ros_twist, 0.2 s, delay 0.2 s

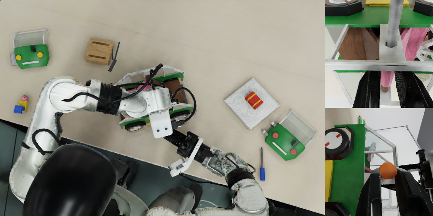R 237 -56 120, 17 99 0, 2 0 100, 16. L 298 -8 126, 26 15 -95, -57 82 -2, 16. Camera 55 -128 928, 28 11 -95, 36 -93 0

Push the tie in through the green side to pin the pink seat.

right_twist: {linear: {x: 0.016, y: 0.010, z: -0.002}, angular: {x: 0.06, y: 0.03, z: -0.03}}
right_gripper: {position: 0.000}
left_twist: {linear: {x: 0.000, y: 0.000, z: 0.003}, angular: {x: 0.00, y: 0.00, z: 0.00}}
left_gripper: {position: 0.000}
